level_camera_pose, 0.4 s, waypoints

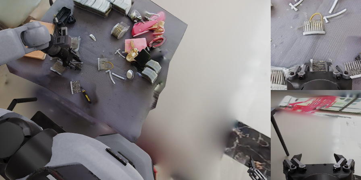R 497 870 -33, 19 58 79, 97 3 -25, 90. L -273 957 401, 29 96 0, 2 -1 -100, 40. Camera 970, 0 96 28, 100 0 0
R624718242519558579597503475090 L432739350529596500502499400040

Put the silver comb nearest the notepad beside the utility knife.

L433730349530595500502499400028
